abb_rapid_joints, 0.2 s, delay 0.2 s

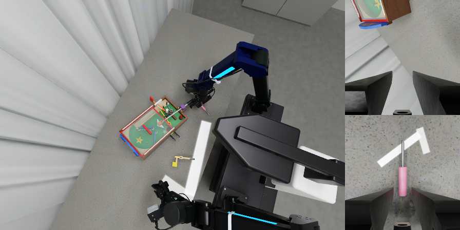R joints 7 119 55 -32 -3 36, 273 -190 17, -14 9 -99, 48 87 1, 30. L joints 17 67 30 -2 14 -46, 327 310 217, 77 1 -64, -54 54 -64, 30. Camera 303 190 962, 11 -26 -96, -92 -39 0
T_ROB_R: MoveAbsJ [7.0,119.0,55.5,-32.1,-3.1,36.5], vmax, fine, tool0;
T_ROB_R: g_MoveTo 29.9;
T_ROB_L: MoveAbsJ [17.5,67.3,29.8,-2.5,13.8,-45.8], vmax, fine, tool0;
T_ROB_L: g_MoveTo 30.2;

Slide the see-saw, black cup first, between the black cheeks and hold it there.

T_ROB_R: MoveAbsJ [7.2,118.9,55.1,-31.7,-3.1,36.8], vmax, fine, tool0;
T_ROB_R: g_MoveTo 26.1;
